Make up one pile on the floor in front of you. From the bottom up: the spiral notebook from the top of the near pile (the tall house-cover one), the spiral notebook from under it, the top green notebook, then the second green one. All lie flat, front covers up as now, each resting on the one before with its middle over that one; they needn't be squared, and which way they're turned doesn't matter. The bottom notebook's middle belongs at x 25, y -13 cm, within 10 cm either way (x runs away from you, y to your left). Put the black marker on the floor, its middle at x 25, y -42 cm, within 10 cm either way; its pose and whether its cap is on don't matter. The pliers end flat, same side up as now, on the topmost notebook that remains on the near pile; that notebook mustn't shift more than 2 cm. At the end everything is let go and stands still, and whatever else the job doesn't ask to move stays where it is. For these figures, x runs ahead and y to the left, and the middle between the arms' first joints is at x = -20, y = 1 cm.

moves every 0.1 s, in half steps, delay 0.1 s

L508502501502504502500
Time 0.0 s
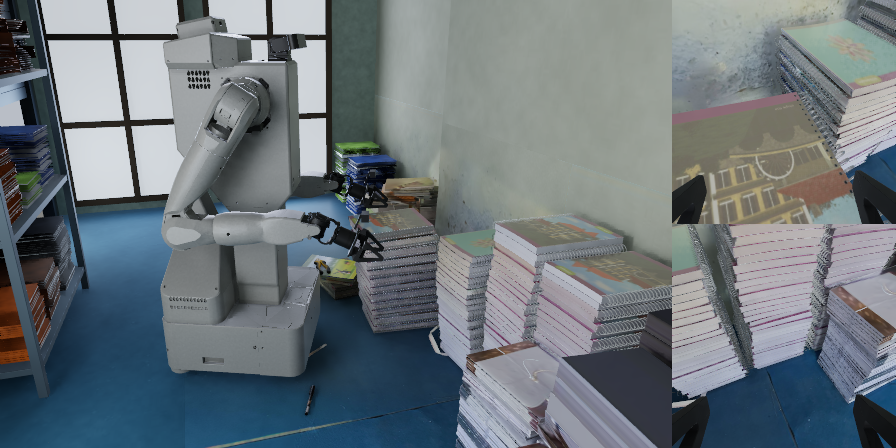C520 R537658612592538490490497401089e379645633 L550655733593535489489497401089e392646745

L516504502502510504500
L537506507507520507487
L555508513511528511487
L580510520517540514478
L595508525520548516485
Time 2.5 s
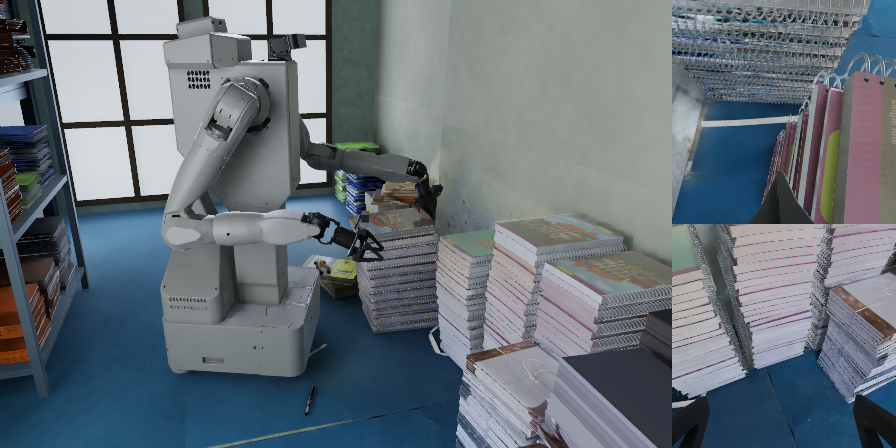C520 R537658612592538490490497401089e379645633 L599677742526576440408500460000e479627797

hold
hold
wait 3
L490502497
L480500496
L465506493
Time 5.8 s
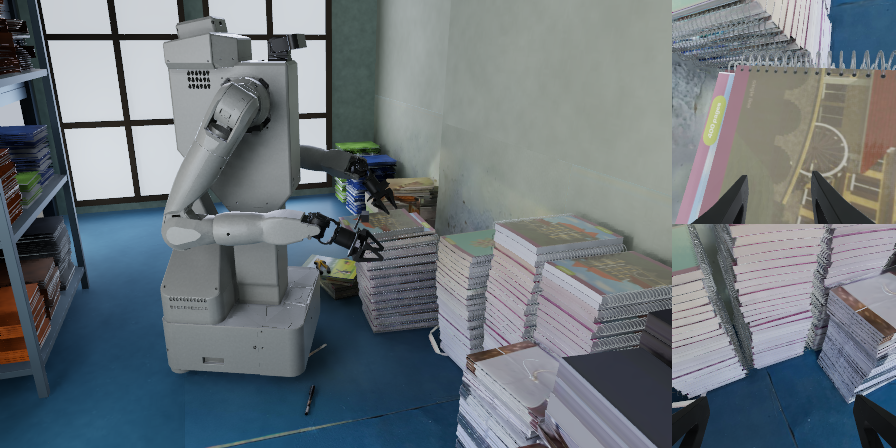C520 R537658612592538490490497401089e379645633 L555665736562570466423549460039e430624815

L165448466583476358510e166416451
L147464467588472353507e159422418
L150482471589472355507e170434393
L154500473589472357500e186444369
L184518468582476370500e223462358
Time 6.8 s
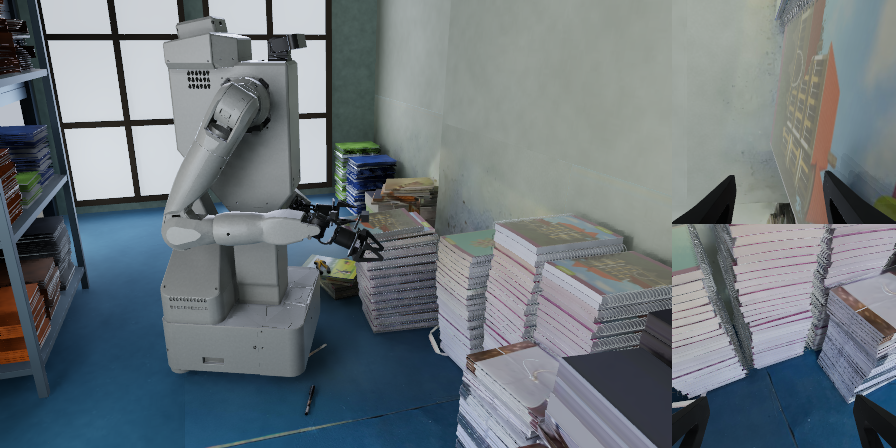C520 R537658612592538490490497401089e379645633 L520667739600508505493599488053e386623798

L500500500500500500500
L510480495
L506486501
L504488502
L502496502
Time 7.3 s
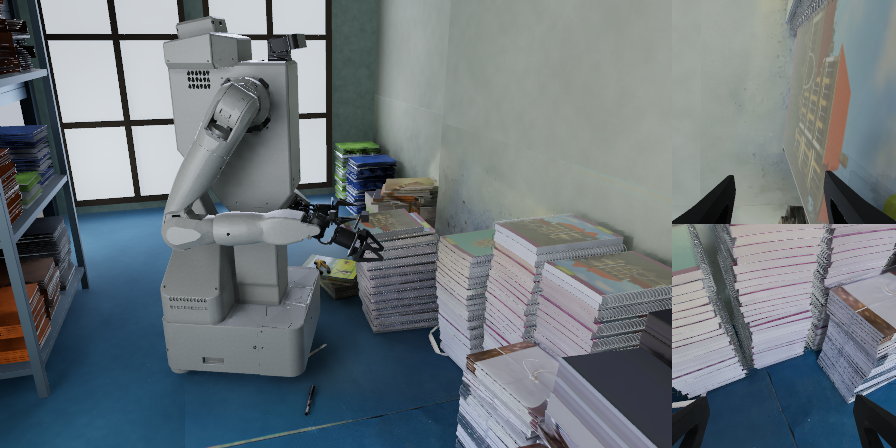C520 R537658612592538490490497401089e379645633 L519666738600506504494599490053e385623797

L500496502
L500496502
L500496502
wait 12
L490500497
L478498496504500498500
L459498490506500497500
L446500485506500499500
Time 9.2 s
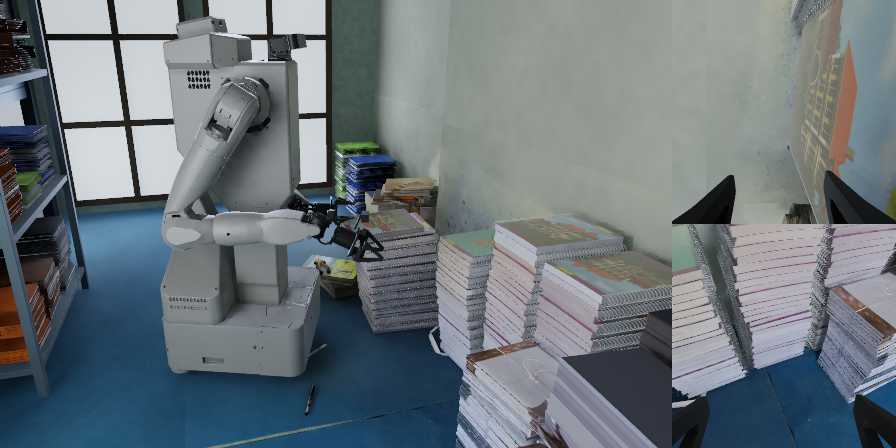C520 R537658612592538490490497401089e379645633 L517665739600504505497600491053e384621798

L440502482506500499500
L442500485506500497500e456480482
L444500485506498497500e456480478
L440500484506498499500
L454512486
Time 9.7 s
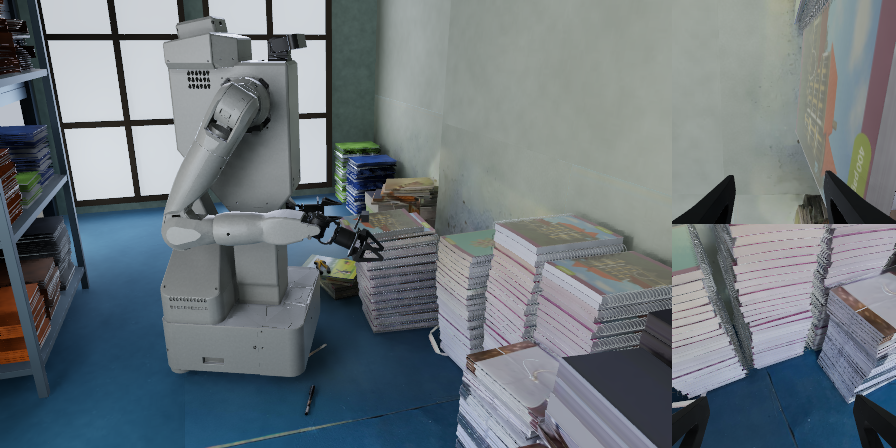C520 R537658612592538490490497401089e379645633 L504664735600501506499600498053e376617795

L469522491504500500500
L487538495e483512465
L498550496e488522459
L504556498
L508552497
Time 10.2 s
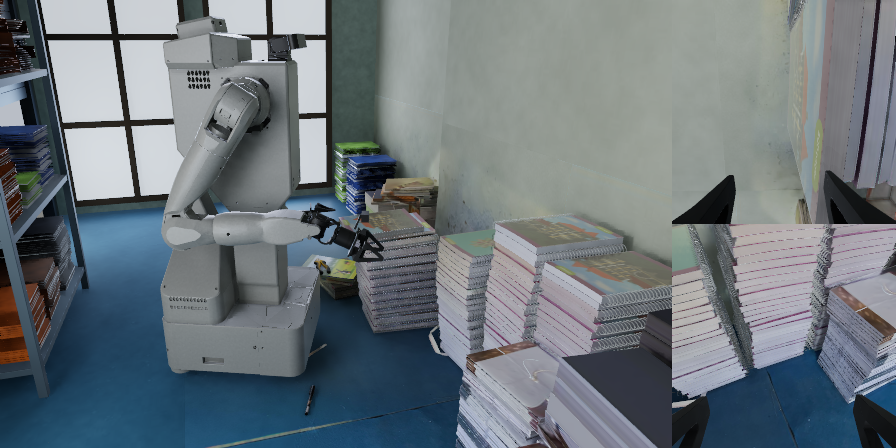C520 R537658612592538490490497401089e379645633 L498671734600500506500600501053e371617790

L510542497
L506534495
L503518494
L501510494e495506484
L502502496e493502487
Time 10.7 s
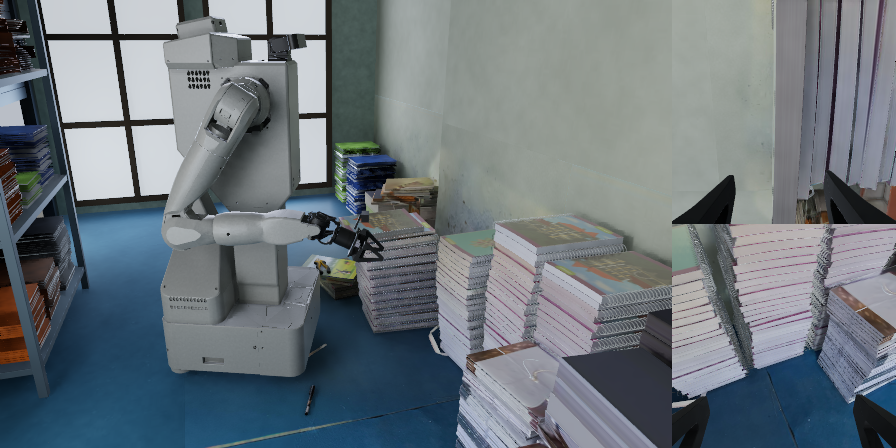C520 R537658612592538490490497401089e379645633 L500679734600500506500600501053e373621787

L500502496
L498504496
L498504496
hold
hold
hold
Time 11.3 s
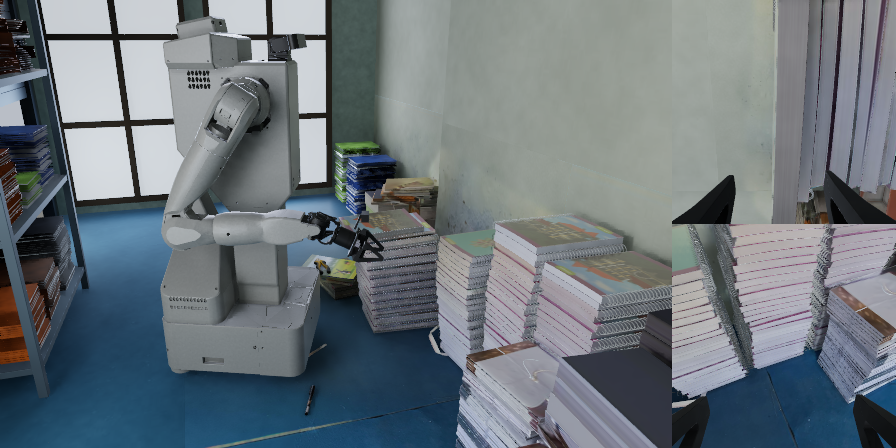C520 R537658612592538490490497401089e379645633 L500679734600500506500600500053e372621785

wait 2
L508500501
L518500502
L532500501
L544498502
L549496503
L549496505
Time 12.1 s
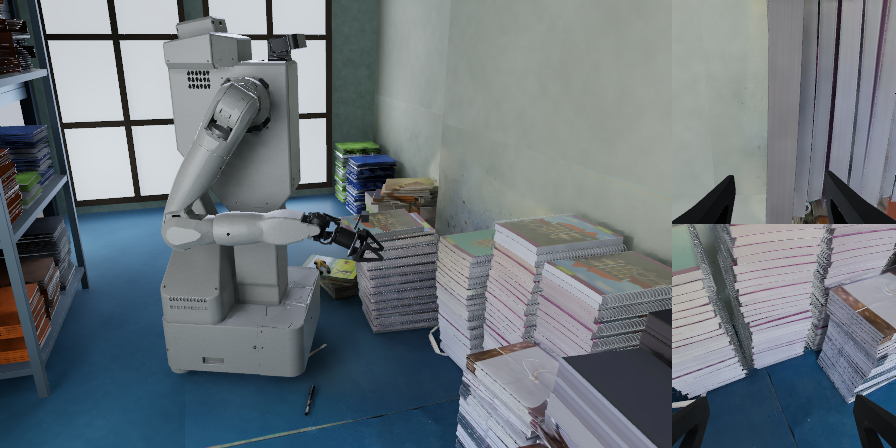C520 R537658612592538490490497401089e379645633 L505680734600501506499600500053e375624785

L547496506
L547496504
L539496504e519518490
L533498505e513516491
L518498504500498498460
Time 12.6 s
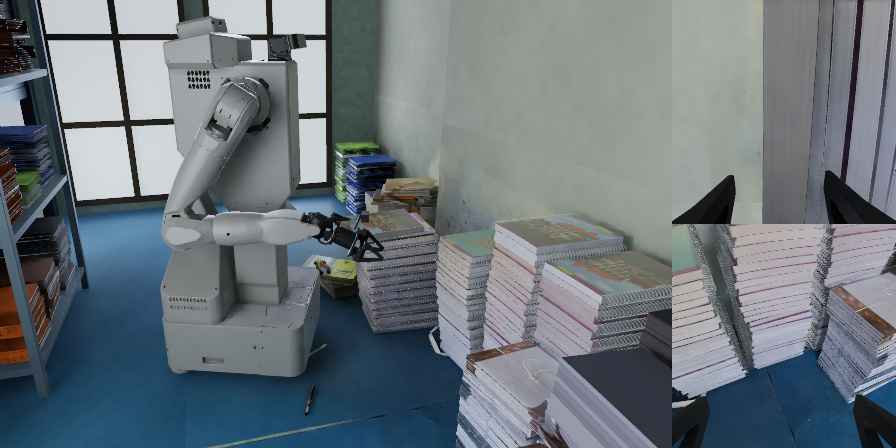C520 R537658612592538490490497401089e379645633 L515680735600500506500600500053e380628784

L508498497498500500460
L504498498498500500460
L502496498500500498481
L502498498500500498482
L502496498500500500482
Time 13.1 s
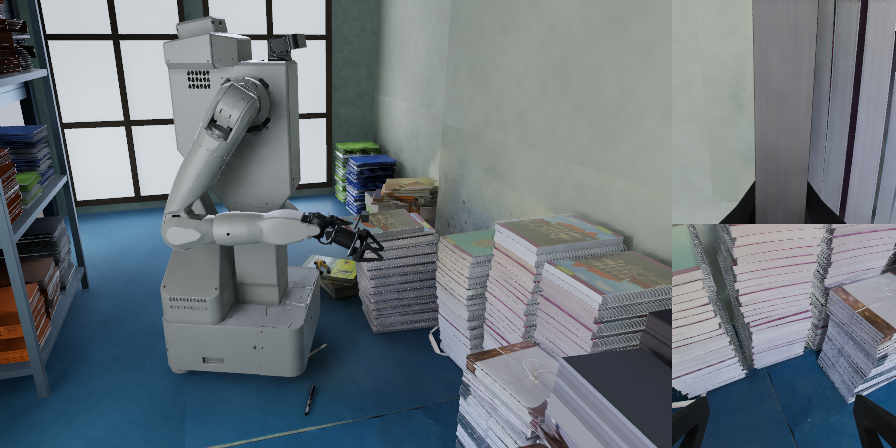C520 R537658612592538490490497401089e379645633 L516680735600501507499600501018e381629783

L502496498500500500482
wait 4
R498500504504498502500 L502490498500500498490
R495500509508498501500 L502480500499500494490
R490500521518494504500 L502456500499500490490
R485498530527492506500 L500434500500502484490
R480498542539488508495 L500420498500502482490
R474498549545488510495e488494505 L500414502504504478490
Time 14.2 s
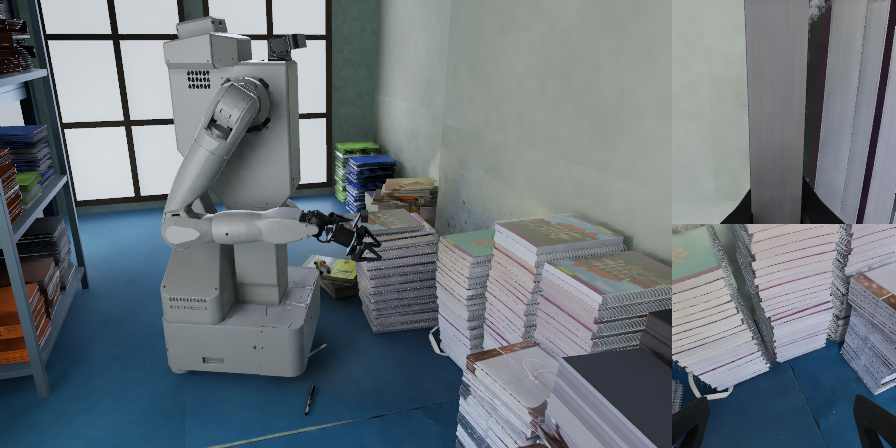C520 R535658618591542501496513401088e378645635 L516676734600500507500600498017e381628785

R473496553549486511495e488494499 L510408495506514475490
R471496553549484511500 L517404488506524473490e519478552
R473496551549484511495 L520416480506538479490
R473498553549486511500e491496495 L520430474505544485490
R473498557551486511495e489494485 L518438474505548487490
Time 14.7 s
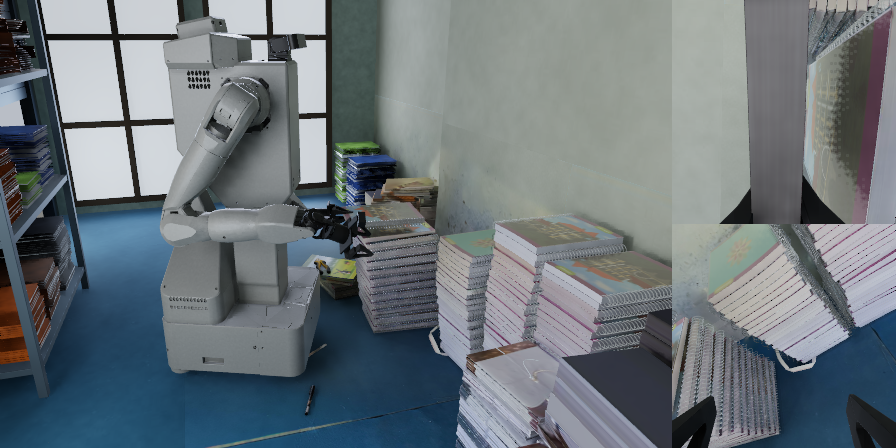C520 R528657631584542533504555417080e377644637 L516667731599498489502600498017e384623795

R469500555549482511500 L520436476503548486490e578456601
R469504549549484513500 L526430475501546486490e587456596
R471500553549486513500e493496493 L527428471501550486490e593456590
R473498557551486511494e490496483 L525428467499554486490e594454581
R469502555549482511494 L523430466497554488490e593456570
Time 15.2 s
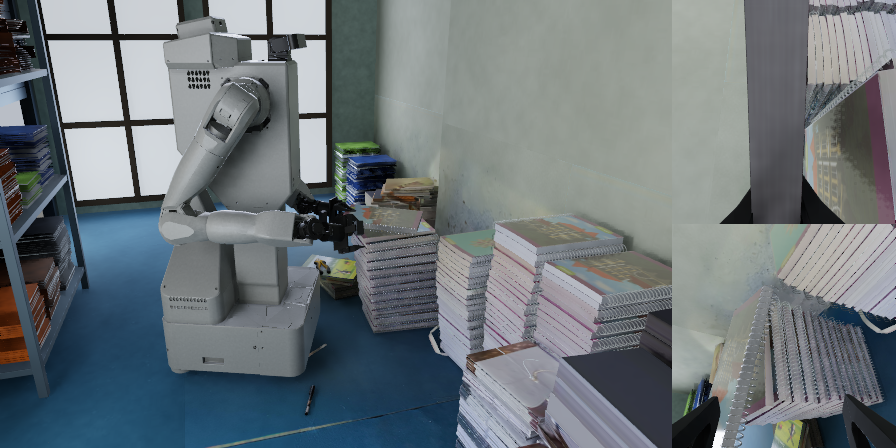C520 R521654647574527561507588453074e375643637 L518664725588502452497600499017e399613816

R472506545547484514494 L524434474497544488490
R472504549547484512500e488494437 L524436480497536486490
R474506543537486511500e488494437 L521442486493522487490
R478508526527490509500 L517450488493514489490
R488504517519494506500 L514460495493506489490
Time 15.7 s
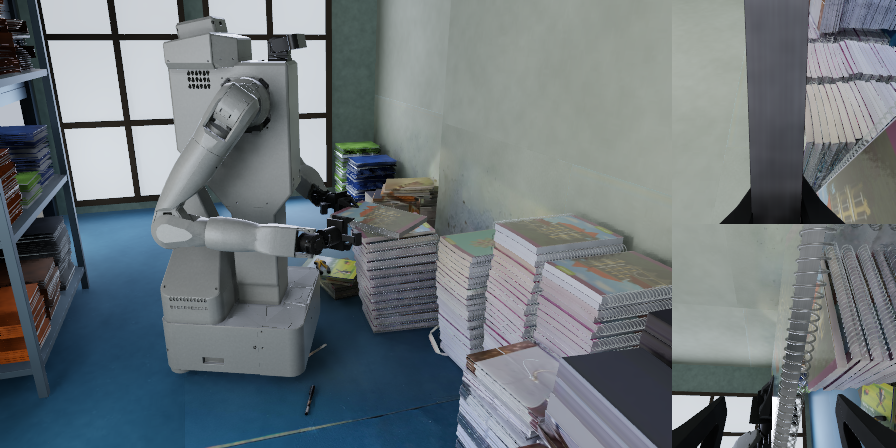C520 R515654659563505578502600492067e373642627 L520658719568503426497600502017e414606826

R493502515514496503500e499496450 L512462499491502489490
R497500508508498501500e499496448 L510460499491500489490
R496504498e498496462 L512458499491500489490
R501504490 L510458497491500489490
L510464497493500491490
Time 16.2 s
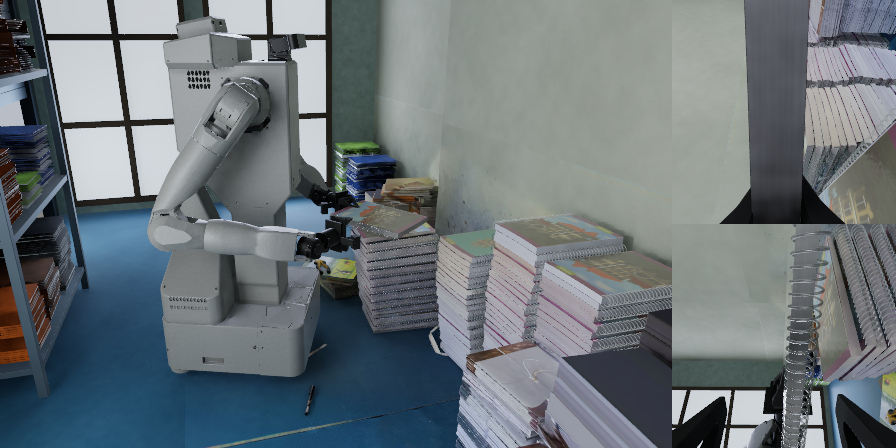C520 R513654661561500579500600500067e372641620 L521657719566502425498600501017e416606827

L506478499495500494490
L504492500
hold
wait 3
R505498508
R509496513
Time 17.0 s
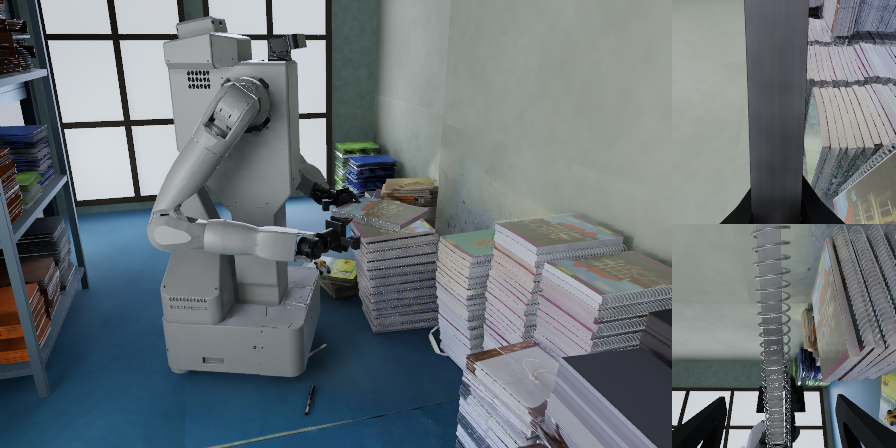C520 R513655661561500579500600500067e373641619 L522654719566498425501600498017e416606827

R523488530500498498500e524508456
R534484539e537512442
R534490541496496496500e545514445
R537494531
R533496535
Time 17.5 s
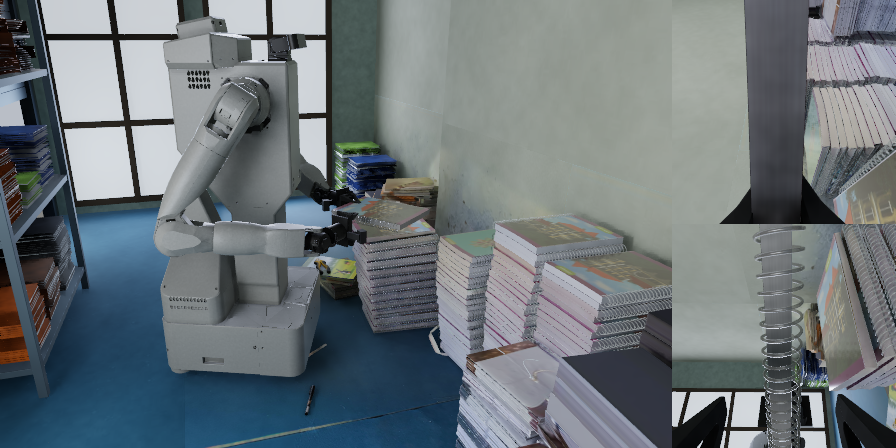C520 R519653670560500580500600500067e379643614 L522653719566498425501600498017e416606827

R532496541e544514474
R534496539e547512461
R533500529
R531500513
R520496518e527506483
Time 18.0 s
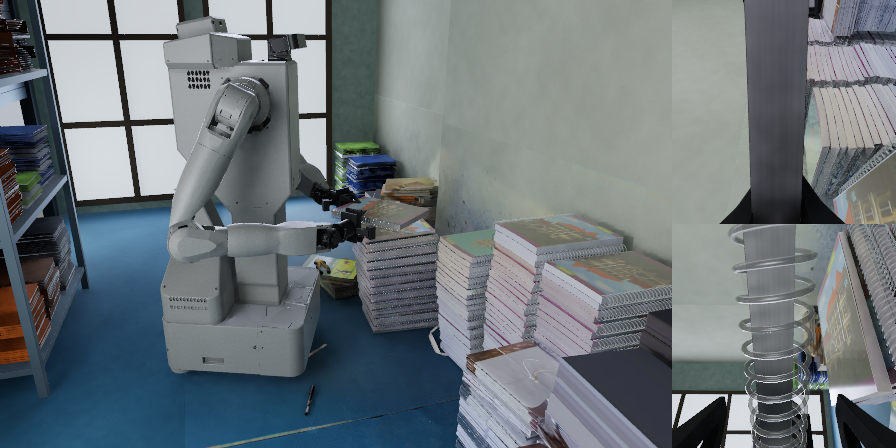C520 R527653679560501580501600499067e388647610 L522653719566498425501600498017e416606827

R507496515502498500460e516502482
R502500502500498500460
R505504489498502500460
R500502498498500500468
R500498498500500498482
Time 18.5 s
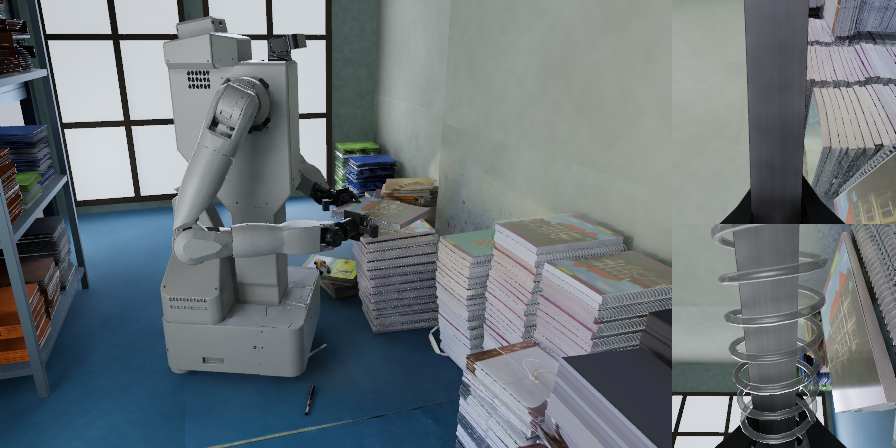C520 R528653681561500580500600500018e391648610 L522653719566498425501600498017e416606827

R500498498500500498482
R500498498500500500482
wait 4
L500504500500500500540
L500506500500500500540
L500516500502500502540
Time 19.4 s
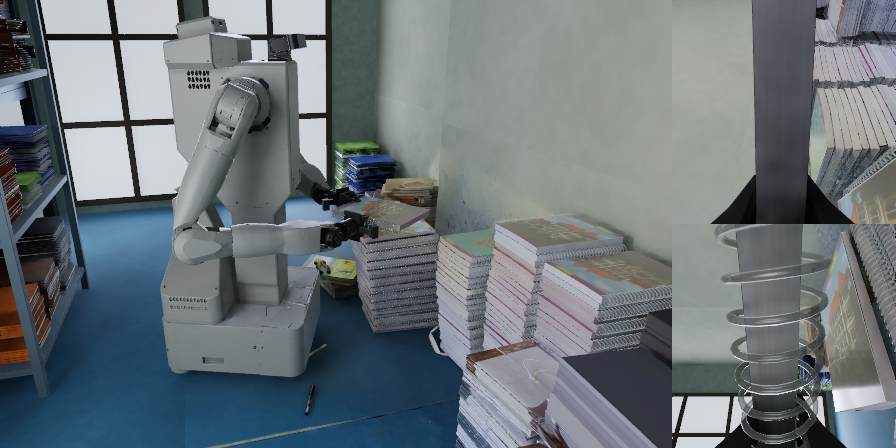C520 R529653681561501579499600500018e391648609 L522652719566495425503600496034e416606827

R498490502e508496475 L498528502505498506530
R498484504e509496471 L497530506507498505515
R500480502506498495490 L493534509507498505506
R502482502506498495490 L475536531507498507500
R502484504 L459540552509498509500
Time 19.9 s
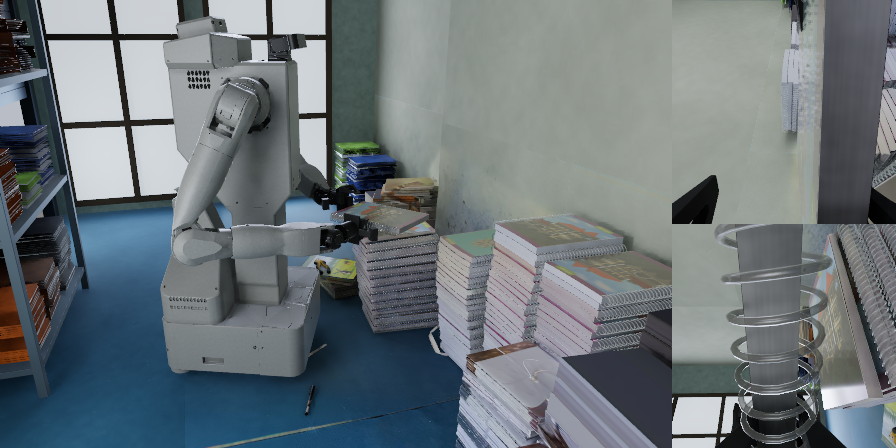C520 R528656680560503580499600497018e391647605 L522650719566491425506600493074e416605827

R504490502 L446550569511498513500
R506492495 L443552572512500517500
R504494484502504498490e504494476 L475554579509496531475
R502498478e499492472 L504558584508494545475e559402551
R494504456504504498490 L542556586507494556460e593396551
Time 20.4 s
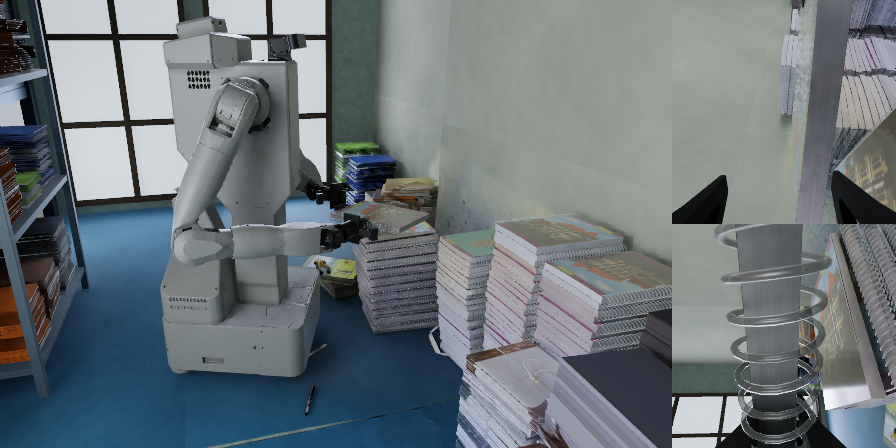C520 R528656680561503579499600497018e391646604 L517651735569494428498600490055e417590835

R490514435504506500490 L567556594506492566467e621384547
R485526407504510502490 L595556587505490574464e618400535
R481540389500510502490 L608558578504488580483e605426522
R479544381502510502490 L622554553503490578500e558492502
R479542381502510502490 L611536530504492560500e523538490
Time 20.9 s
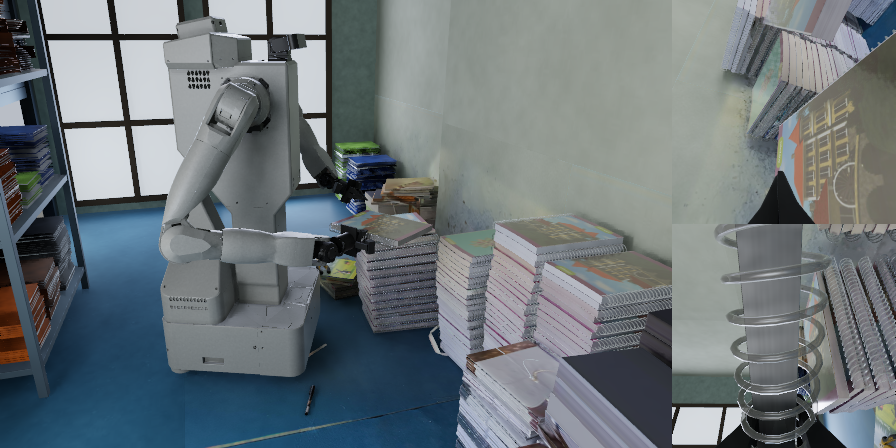C520 R526660658566502575500600497018e386641595 L533657749571522434458590485000e435575842

R483526431502506502490 L592534513499492552500e500568482
R484528437504504502490 L579538507499492550500e498580476
R489514467506502499490 L574538501499494548500e503586472
R492506481 L558530500500496538500e506570475
R495520450502506502490e495484472 L558530500499496536500e511572473
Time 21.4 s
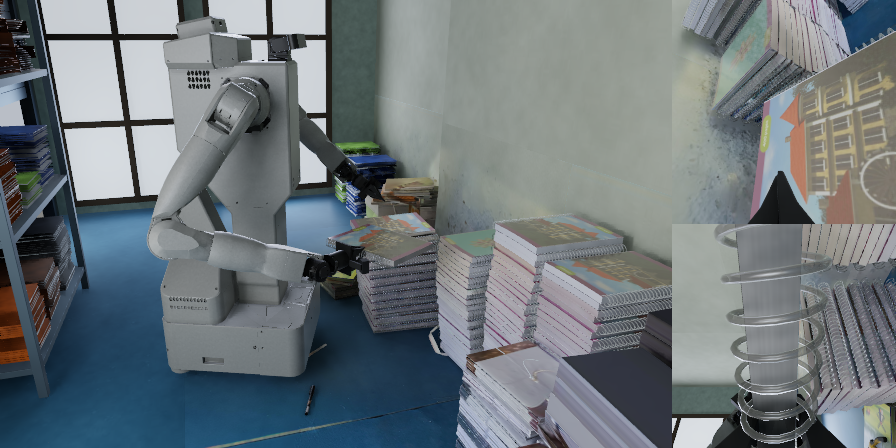C520 R523668642570502571499600498018e382636588 L550659751567539437438576481000e438583840

R496514454e499484470 L556532499497496536500e517574470
R497510470 L538530500499498530500e514556477
R497536466498502502490 L538532502501498530500e520556474
R496526476 L542532500501496532500
R494552458498504504490 L542534502501496532500
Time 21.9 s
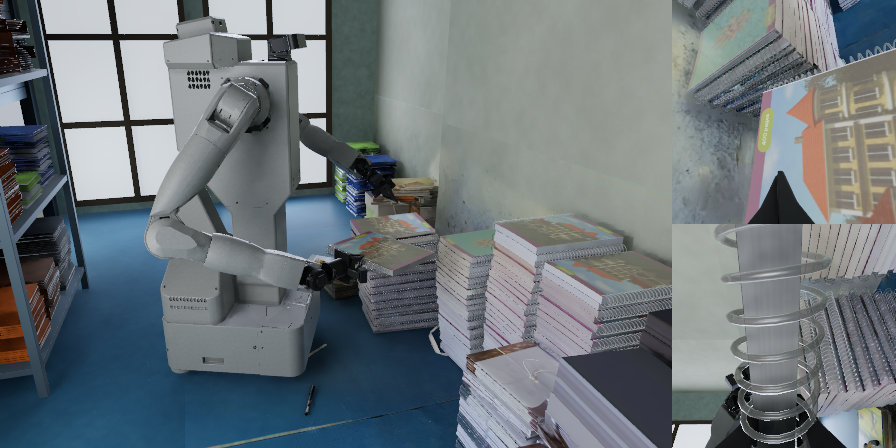C520 R522673634572502569498600498018e382634584 L563660750561550439425561476000e442596834

R497534468 L542532498499498532500
R500512480 L526528500500500524500
R501540486498502500490 L528528501500498524500
R501536488 L528538499499498534500
R500574480496504504490 L540536500499496536500
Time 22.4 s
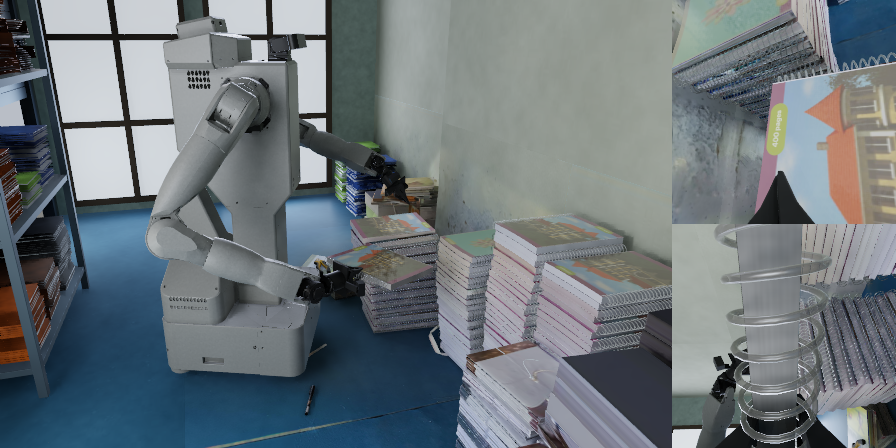C520 R521682629573505568496600496018e383635584 L575662749554560440416547471000e450606828

R501550486 L548526493497498532500
R503576494498502504490 L548526495497498532500
R504546498 L544528494497498534500
R508576495495502507490 L543528492495498537500
R505548493 L541524490495498535500
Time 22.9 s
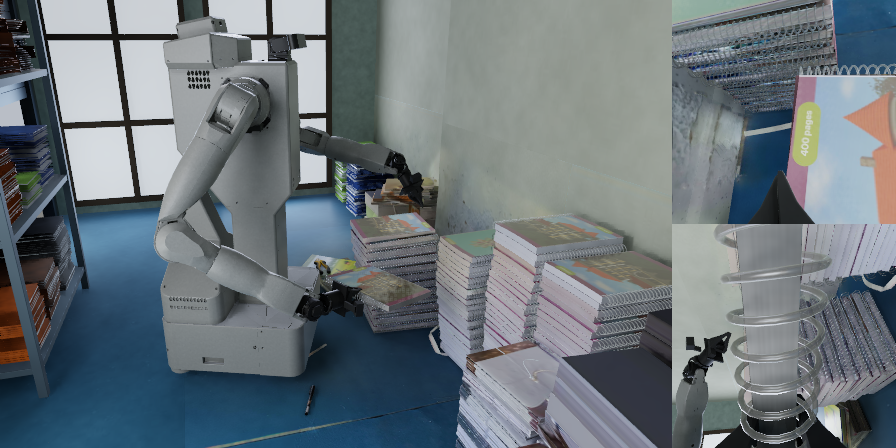C520 R520699627573511567492599493018e387638586 L590665748542569442410526465000e465614818

R507578493495504507490 L545528492495496535500
R504546496 L525528492496500526500
R506576497495504507490 L527532491497500528500
R504548500 L509536491497502528500
R506576497493504509490e529524531 L504544500498500520500
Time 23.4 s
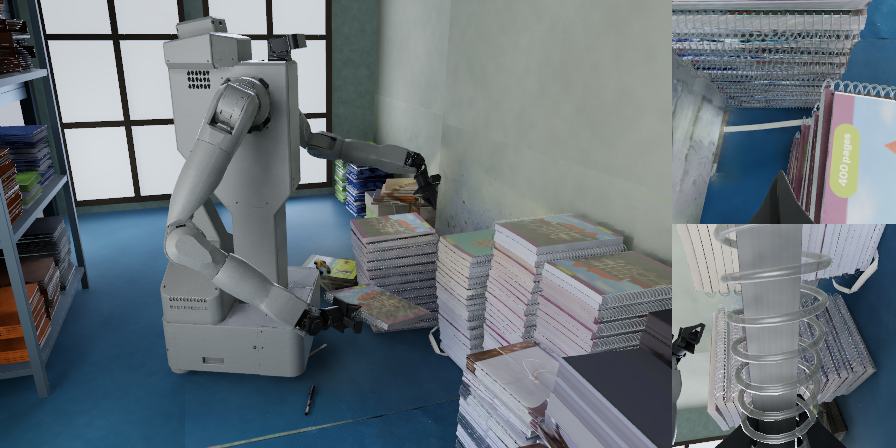C520 R520716626574518565486598488018e393642590 L602668747531575441408507460000e480618808

R504598498491504511490 L487552493497504514500
R506626497487504515490 L476568496499506514500
R504630498486504517490 L468580497499506514500
R506604497489504515490 L467566495499506512500
R512582495491506511490 L466558497499506512500
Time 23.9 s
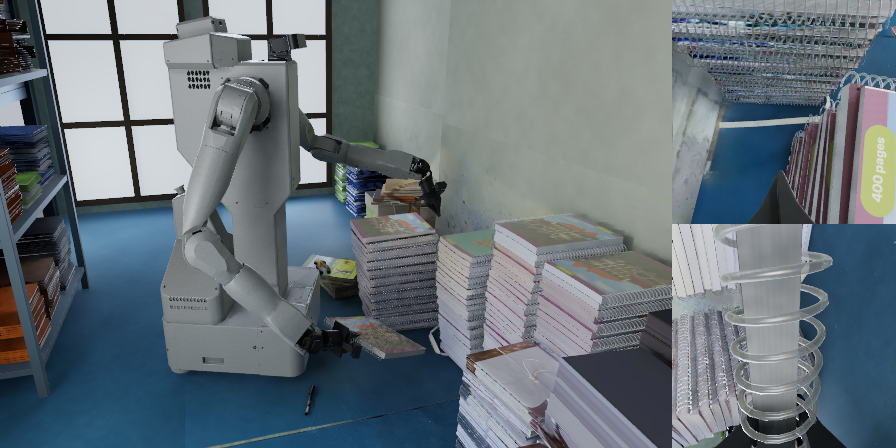C520 R519744626572535560473594478018e403648598 L606675746530575441409505459000e484620803

R512550497494504505490 L466546499499506512500
R510532499496502502490 L468538501499504512500
R504512500 L468532499499506512500
L468530499499506512500
L470530499499506512500
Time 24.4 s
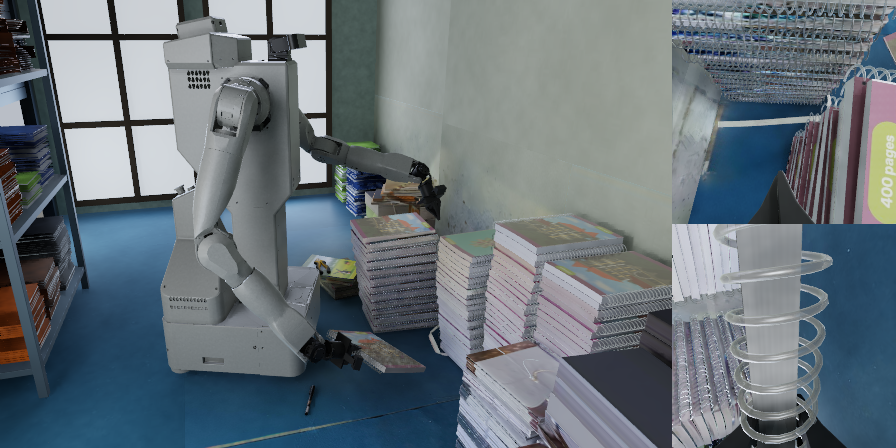C520 R521754626572540557468591475018e410651602 L605678746530575441409505459000e484621802

L470530499499506512500
L478522500501504508500
L486512499
L494504501
hold
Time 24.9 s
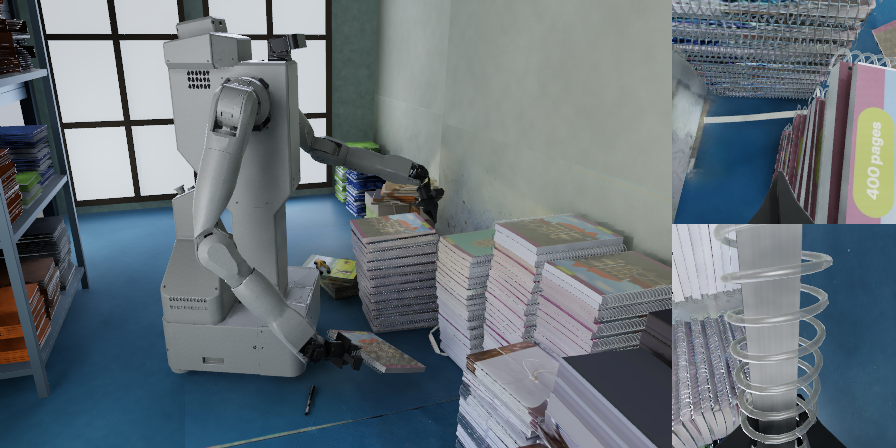C520 R521754626572540557469592475018e410651602 L602681746526576440408500461000e483621801

hold
R500510500 L488502499
R500522500 L478502496
R502548498 L465506491
R504566502 L459508494
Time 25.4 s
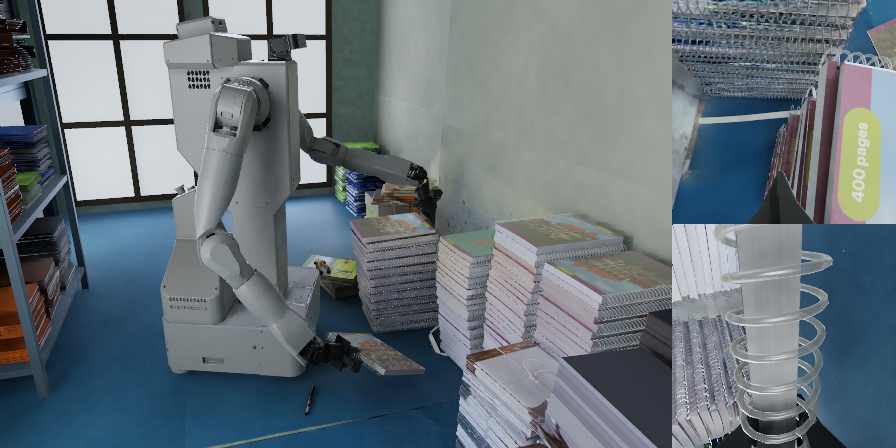C520 R520757625572540557469592475018e414651603 L599682745525576440408500462000e481622802

R507566505 L455508496
R511554505 L453508496
R512534503 L447512493
R512526501498500502490 L438514486499502506500
R506520499496500504514 L430518481499504508500
